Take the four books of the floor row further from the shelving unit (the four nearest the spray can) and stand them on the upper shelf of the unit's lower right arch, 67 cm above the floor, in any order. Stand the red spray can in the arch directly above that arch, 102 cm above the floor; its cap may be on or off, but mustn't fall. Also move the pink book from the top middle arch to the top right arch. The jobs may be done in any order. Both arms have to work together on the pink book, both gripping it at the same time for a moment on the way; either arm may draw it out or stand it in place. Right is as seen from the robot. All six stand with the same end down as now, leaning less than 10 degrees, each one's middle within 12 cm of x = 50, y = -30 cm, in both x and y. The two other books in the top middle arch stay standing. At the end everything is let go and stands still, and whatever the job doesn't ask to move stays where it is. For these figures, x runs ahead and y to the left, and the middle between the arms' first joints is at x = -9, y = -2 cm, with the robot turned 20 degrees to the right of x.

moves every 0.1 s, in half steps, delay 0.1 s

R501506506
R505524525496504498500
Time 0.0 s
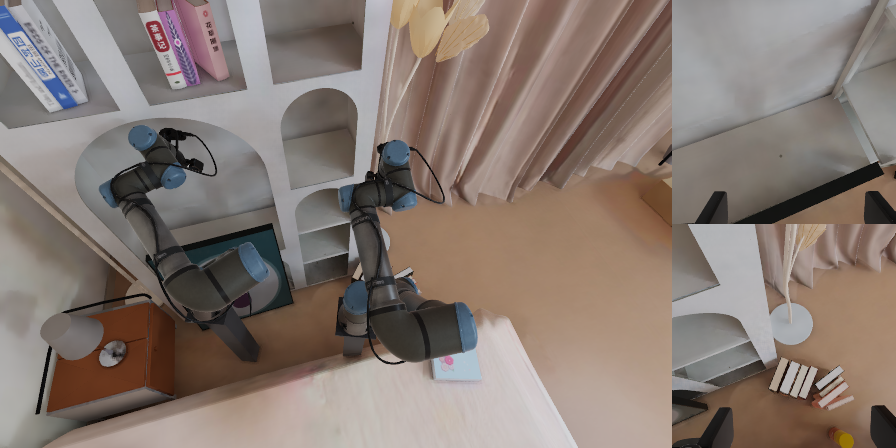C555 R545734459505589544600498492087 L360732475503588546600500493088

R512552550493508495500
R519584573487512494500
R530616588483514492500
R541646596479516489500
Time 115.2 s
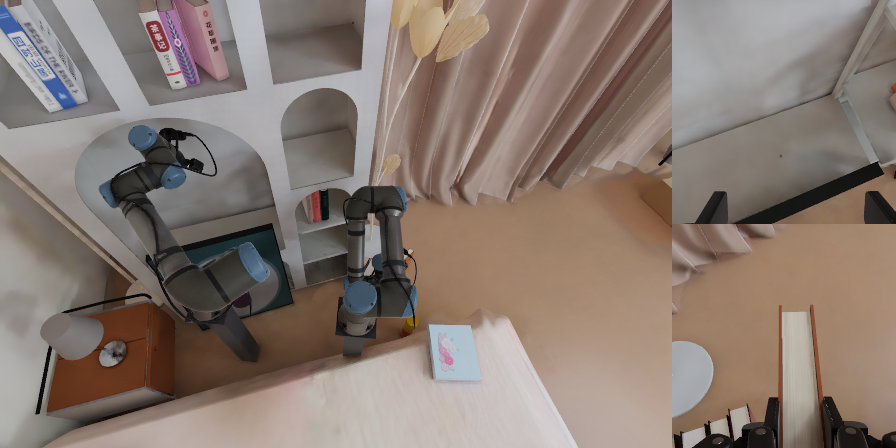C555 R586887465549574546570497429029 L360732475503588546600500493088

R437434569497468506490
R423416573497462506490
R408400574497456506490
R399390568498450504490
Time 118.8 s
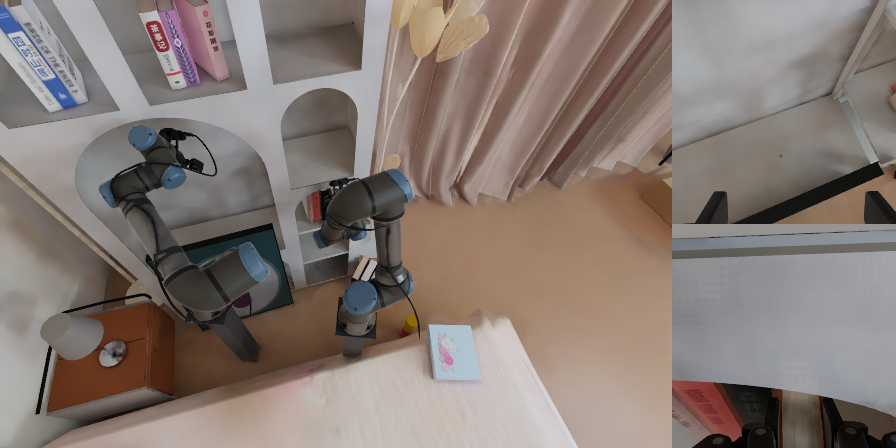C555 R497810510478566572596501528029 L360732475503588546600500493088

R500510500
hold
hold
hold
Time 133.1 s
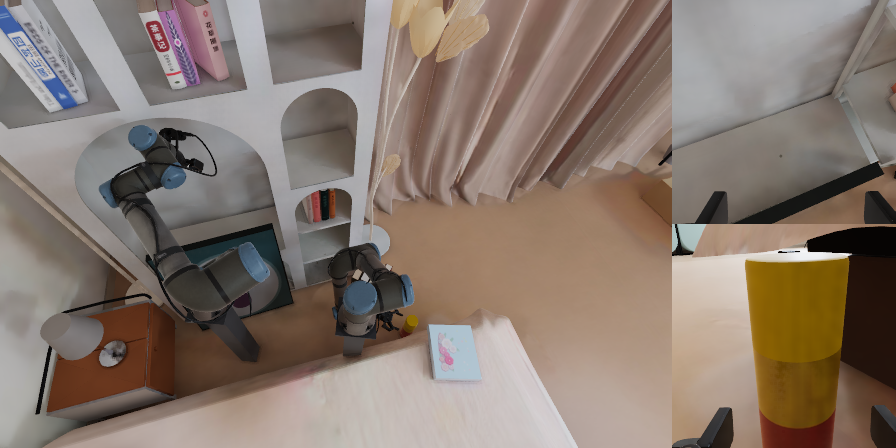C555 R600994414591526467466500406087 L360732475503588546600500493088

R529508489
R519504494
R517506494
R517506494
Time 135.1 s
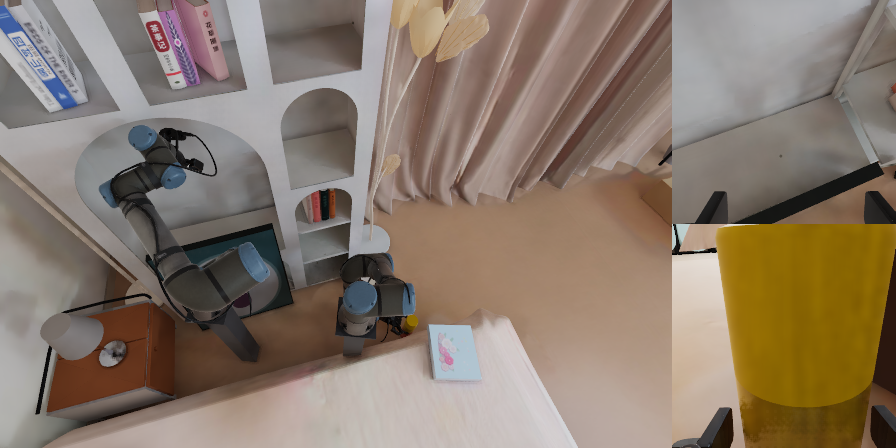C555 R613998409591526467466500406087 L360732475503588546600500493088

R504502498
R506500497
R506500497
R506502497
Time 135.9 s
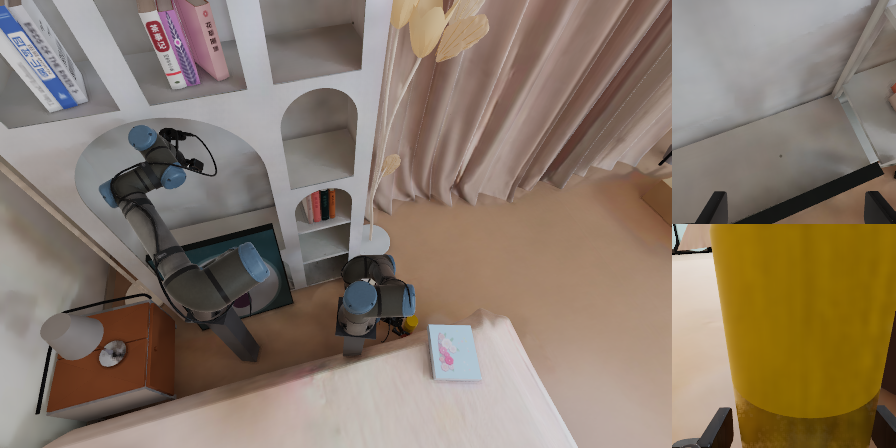C555 R615998409591526467466500406087 L360732475503588546600500493088

hold
hold
hold
hold
R500500500500500500460
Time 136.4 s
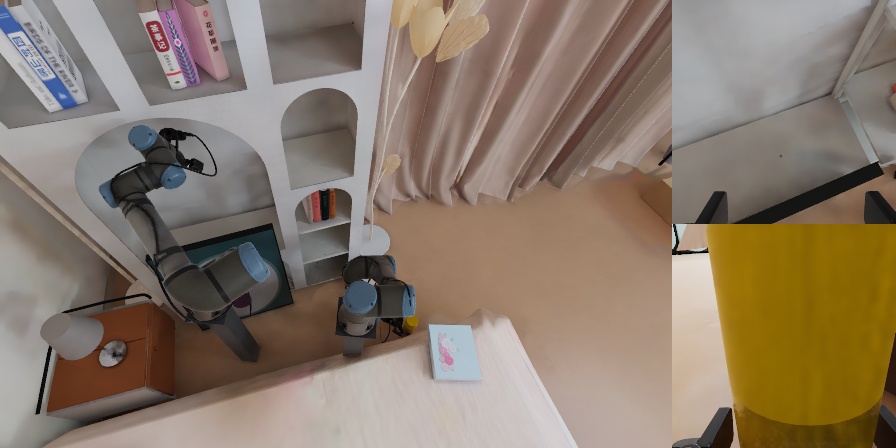C555 R615998409591526467466500406087 L360732475503588546600500493088

R500500500500500500460
R500500500500500500460
R500500500500500500460
R500500500500500500460
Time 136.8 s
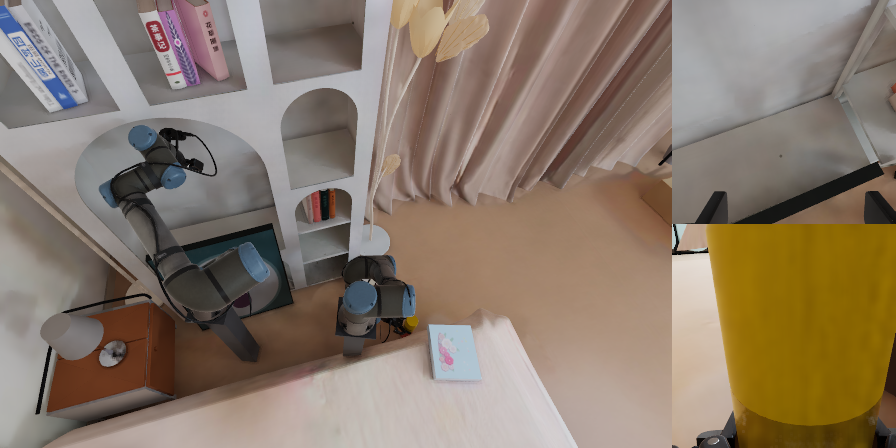C555 R615998409591526467466500406069 L360732475503588546600500493088

R500500500500500500460
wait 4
R500490502
R500480502
R497472506
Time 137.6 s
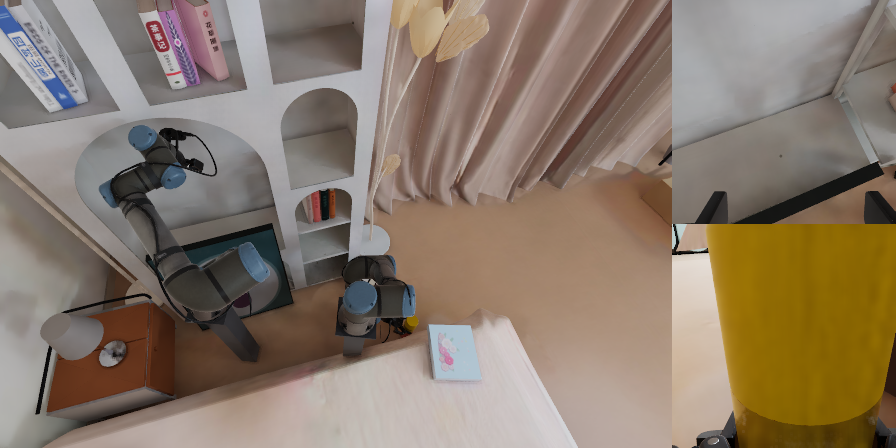C555 R615998408591526467466500406069 L360732475503588546600500493088

R497472512
R496472516
R498472518
R496472516
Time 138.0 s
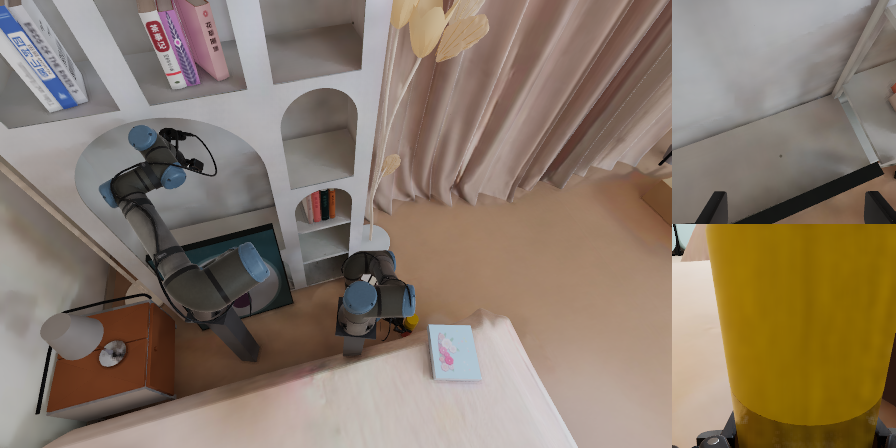C555 R615993410591526467466500406069 L360732475503588546600500493088

R496472516
R497482512
R499492508
R500498504
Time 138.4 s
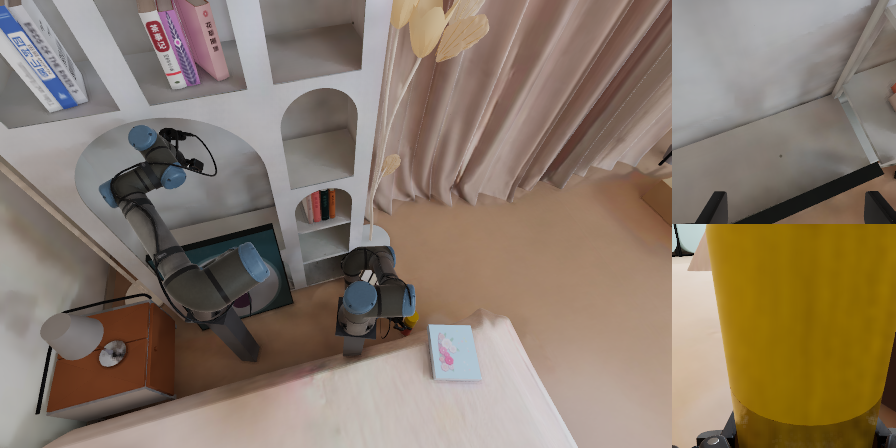C555 R614989412591526467466500406069 L360732475503588546600500493088

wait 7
R499496506
R497484526500496504490
R492464551497494506490
R486442581497488510490
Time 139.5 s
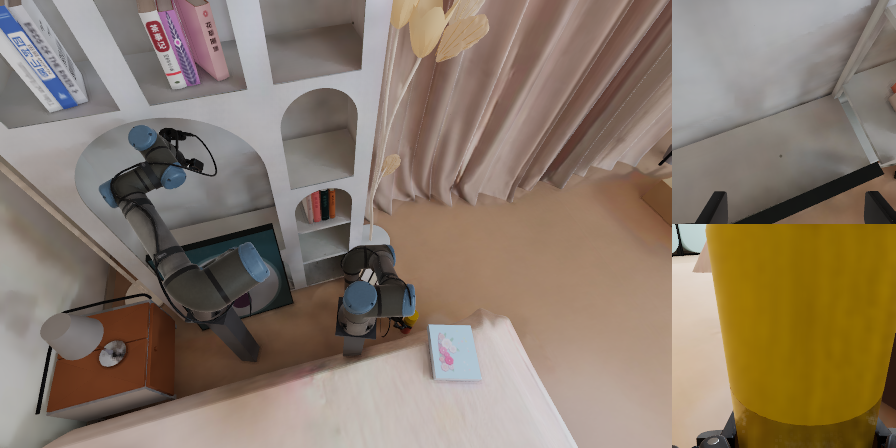C555 R614987415591527468467500406069 L360732475503588546600500493088

R480420602499486512490
R474400618498480516490
R468378629498478518490
R464358635496474518490
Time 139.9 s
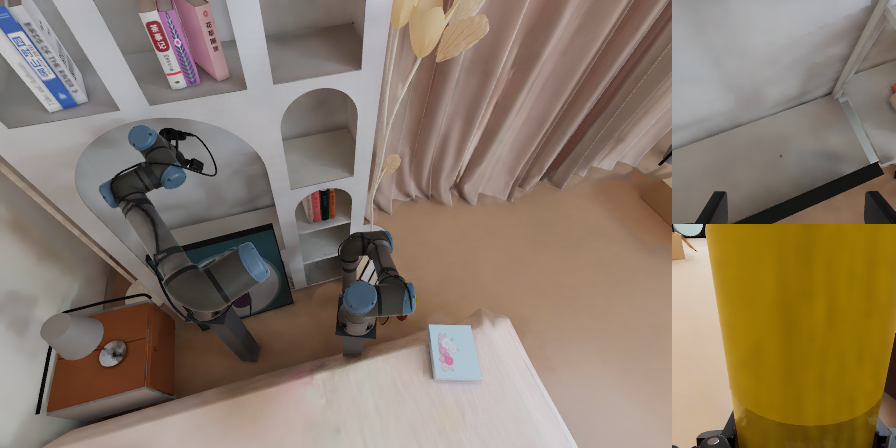C555 R610971433591534477477496403069 L360732475503588546600500493088

R457338636496470516490
R452320629496466516490
R447306619496464516490
R445294602496462514490
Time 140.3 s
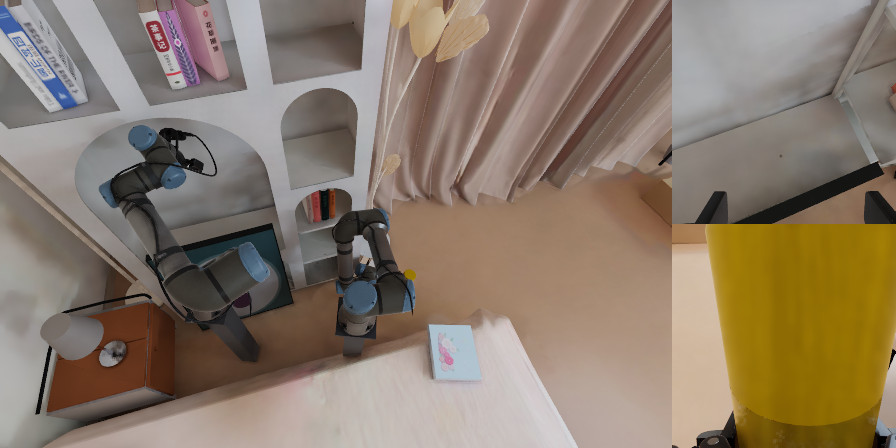C555 R602941457590543494497492400069 L360732475503588546600500493088

R445288586499462510490
R447286570499460508490
R451292553499462506490
R455300535498462504490
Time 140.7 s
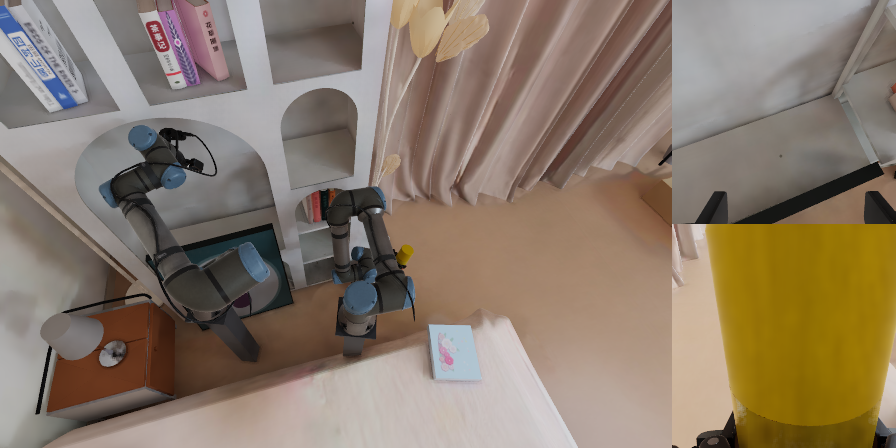C555 R593902473586549515522492403069 L360732475503588546600500493088

R461314519500464502490
R467332508500468500490
R474356501500472500490
R480382496500478498490
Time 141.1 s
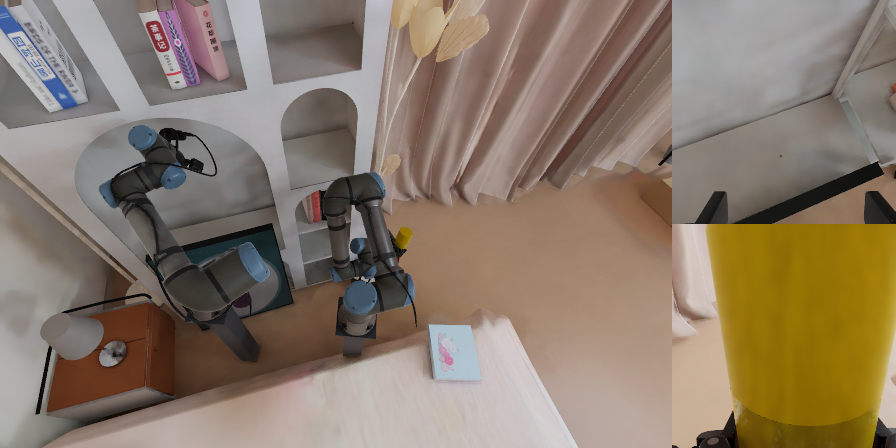C555 R586868476580550533543491410069 L360732475503588546600500493088

R487414494502482498490
R493448495502490498490
R496478498
R498494500
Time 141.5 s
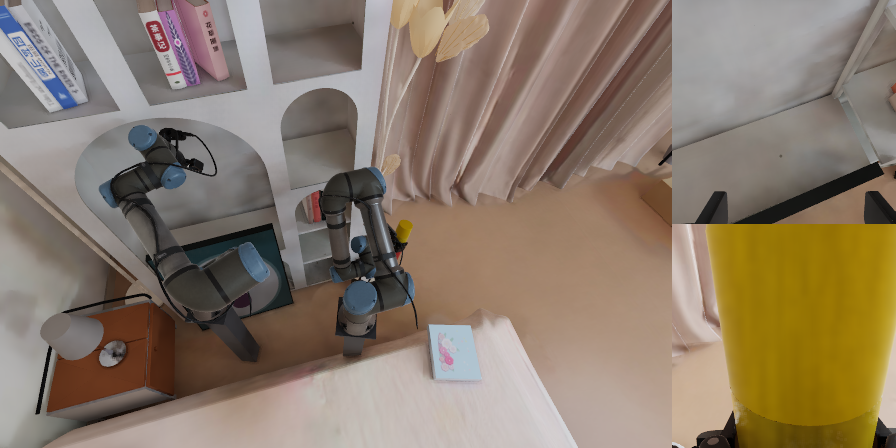C555 R583854475577549541551492415069 L360732475503588546600500493088

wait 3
R497496506500498502490
R484482518500492504490
R465462538499484506490
R443438556501476508490
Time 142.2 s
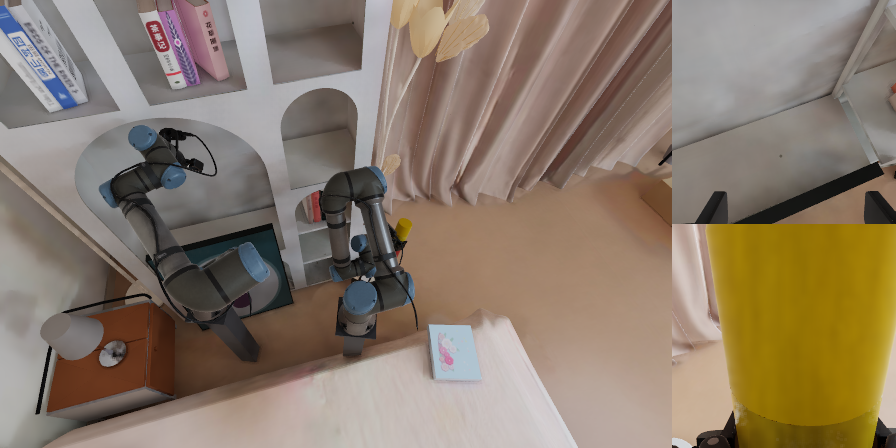C555 R581851477575550544554492416069 L360732475503588546600500493088

R425416568503468510490
R409396572503460510490
R397376570505454509490
R387360565509448507490
